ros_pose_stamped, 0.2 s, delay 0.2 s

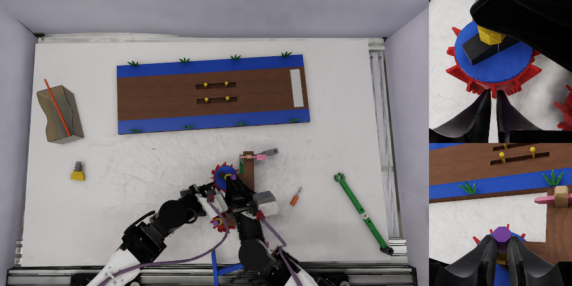R 307 -60 144, 97 20 -15, 16 -96 -25, 12. L 290 -7 92, 50 -74 -45, -86 -50 -14, 3. Camera 310 -6 841, 13 -1 -99, 0 -100 1
right_pose: {position: {x: 0.3075, y: -0.0602, z: 0.1437}, orientation: {x: -0.758, y: 0.020, z: -0.635, w: 0.148}}
right_gripper: {position: 0.0123}
left_pose: {position: {x: 0.2900, y: -0.0068, z: 0.0919}, orientation: {x: 0.720, y: -0.456, z: 0.480, w: 0.209}}
left_gripper: {position: 0.0027}

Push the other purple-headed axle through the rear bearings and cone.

right_pose: {position: {x: 0.3076, y: -0.0587, z: 0.1347}, orientation: {x: -0.757, y: 0.019, z: -0.635, w: 0.151}}
right_gripper: {position: 0.0000}
left_pose: {position: {x: 0.2885, y: -0.0081, z: 0.0928}, orientation: {x: 0.718, y: -0.457, z: 0.480, w: 0.212}}
left_gripper: {position: 0.0000}
